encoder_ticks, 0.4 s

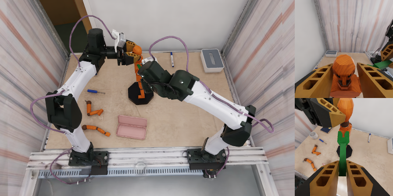R joints 60 88 102 -61 29 28, 261 -10 347, 71 27 -65, 36 -93 0, 14. L joints -14 101 92 -5 71 12, 394 40 371, 6 -100 -7, -100 -6 3, 50. Camera -171 4 939, 50 -1 -87, -2 -100 0
2736,3052,3206,1355,2379,2362,14,1883,3201,3092,1996,2858,2190,50

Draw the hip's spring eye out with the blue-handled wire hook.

2711,2958,3116,1406,2250,2204,0,1964,3168,3078,1921,2894,2332,49
